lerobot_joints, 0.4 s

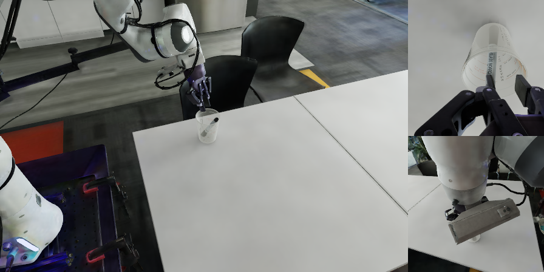R joints 37 33 -7 -108 -27 136 101, 573 258 146, 17 -32 -93, 79 61 -7, 31. Camera 297 -445 761, 26 65 -71, 93 -36 1
{"j1.pos": 36.7, "j2.pos": 33.1, "j3.pos": -7.0, "j4.pos": -107.7, "j5.pos": -27.4, "j6.pos": 136.2, "j7.pos": 101.3, "grip.pos": 35}

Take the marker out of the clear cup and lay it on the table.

{"j1.pos": 44.2, "j2.pos": 32.4, "j3.pos": -12.9, "j4.pos": -110.7, "j5.pos": -36.2, "j6.pos": 136.3, "j7.pos": 116.6, "grip.pos": 35}
